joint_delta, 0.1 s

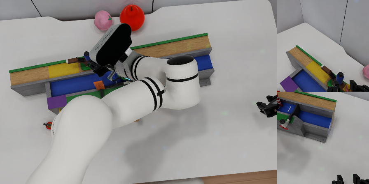R joints 6 53 -108 -120 70 61 14, 291 -315 171, 32 14 -94, 41 -91 0, 28. L joints -101 -112 157 42 119 91 58, 459 126 206, 46 54 -71, 76 -65 -1, 28. Camera 165 48 932, 25 -3 -97, -12 -99 0

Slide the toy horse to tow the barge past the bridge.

R500500500500500500500499 L510496503485507485510501
